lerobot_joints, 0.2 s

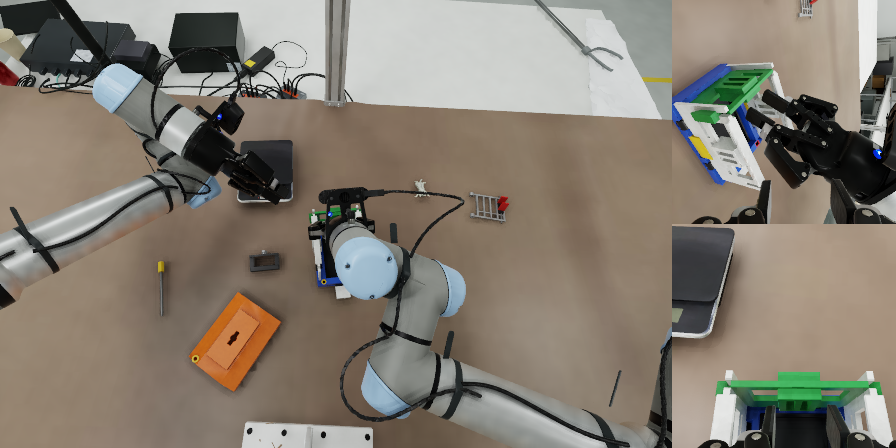R joints 26 -49 88 -69 73 63, 529 -41 110, 58 10 -81, 16 -99 0, 39. L joints -52 -148 -36 -208 -156 258, 530 79 221, -31 -81 -50, -18 -47 86, 44. Camera 255 -28 725, 40 -1 -92, 4 -100 3
{"right_j1.pos": 26.0, "right_j2.pos": -49.2, "right_j3.pos": 88.4, "right_j4.pos": -68.9, "right_j5.pos": 73.4, "right_j6.pos": 63.1, "right_grip.pos": 44, "left_j1.pos": -52.4, "left_j2.pos": -147.8, "left_j3.pos": -35.6, "left_j4.pos": -207.5, "left_j5.pos": -155.8, "left_j6.pos": 257.8, "left_grip.pos": 50}

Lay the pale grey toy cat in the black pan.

{"right_j1.pos": 25.7, "right_j2.pos": -49.9, "right_j3.pos": 90.8, "right_j4.pos": -70.7, "right_j5.pos": 73.0, "right_j6.pos": 63.2, "right_grip.pos": 44, "left_j1.pos": -52.4, "left_j2.pos": -147.8, "left_j3.pos": -35.6, "left_j4.pos": -207.5, "left_j5.pos": -155.8, "left_j6.pos": 257.8, "left_grip.pos": 50}
